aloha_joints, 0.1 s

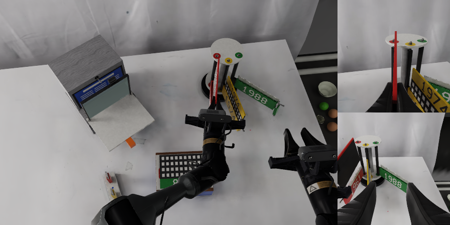R joints -1 35 -31 0 17 0, 248 -307 310, 97 -4 -25, -4 -100 -1, 34. L joints -62 132 -101 -78 -50 60, 417 -160 209, 97 -23 -12, -23 -97 0, 4. Camera 3 7 944, 47 -3 -88, -11 -99 -2
[-1.077, 2.299, -1.759, -1.356, -0.877, 1.054, 0.04, -0.020, 0.612, -0.547, 0.002, 0.303, 0.004, 0.34]

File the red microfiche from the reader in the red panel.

[-1.076, 2.303, -1.753, -1.347, -0.885, 1.047, 0.00, -0.020, 0.612, -0.547, 0.002, 0.303, 0.004, 0.34]
